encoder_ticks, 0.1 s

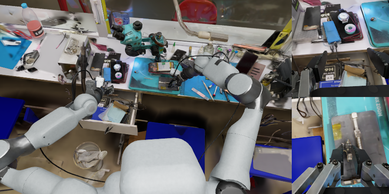R joints -138 -66 60 56 87 -5 -48, 647 -147 37, 15 45 -88, 95 -30 0, 18. L joints -14 -27 60 -110 -103 23 -37, 609 216 126, 72 -15 -67, -21 -98 0, 69. Camera -38 30 1127, 49 -2 -87, -5 -100 0
477,1300,2732,2690,3039,1995,1503,18,1886,1743,2728,798,875,2311,1622,69

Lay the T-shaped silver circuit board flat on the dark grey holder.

476,1300,2733,2690,3039,1996,1502,28,1886,1743,2728,798,875,2311,1622,70
